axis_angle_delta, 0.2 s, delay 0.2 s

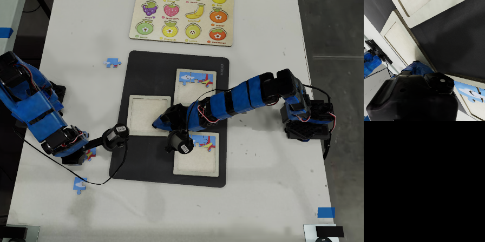R -49 27 9, -10 77 -63, -50 -59 -64, 0. L -130 202 42, 8 5 -99, -99 -7 -9, 45. Camera -266 -31 681, 33 1 -94, 7 -100 2

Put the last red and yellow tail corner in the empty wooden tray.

right position: -0.4 -0.7 -1.0; rotation: 0.73 0.13 -0.67 0.1; gripper: 0.0
left position: -0.9 -0.7 -0.2; rotation: 0.15 -0.38 0.91 1.7; gripper: 4.6
